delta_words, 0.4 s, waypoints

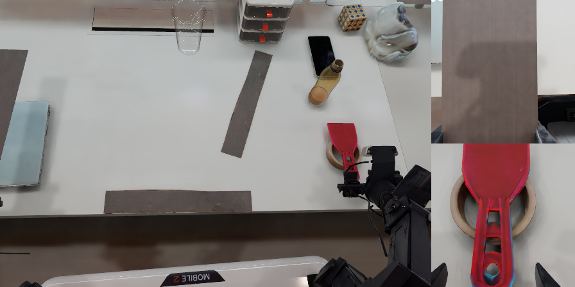R 415 798 292, -4 73 69, 100 1 5, 63. L -415 685 182, -3 90 44, 100 2 4, 64. Camera 859, 7 91 41, 100 -7 0

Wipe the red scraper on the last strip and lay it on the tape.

R right 1 down 27 away 12 tipaway 1 cw 1 close 1 L right 0 close 15
